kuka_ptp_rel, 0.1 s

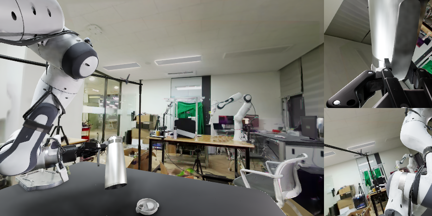R joints 5 58 41 -118 -128 63 114, 582 216 223, 83 -55 9, 49 63 -60, 25. Camera 94 -334 383, 91 41 7, 41 -91 2

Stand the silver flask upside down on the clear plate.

PTP_REL {A1 1.98, A2 0.01, A3 -0.68, A4 0.76, A5 -0.01, A6 1.19, A7 -7.48}
GRIP(0.4)
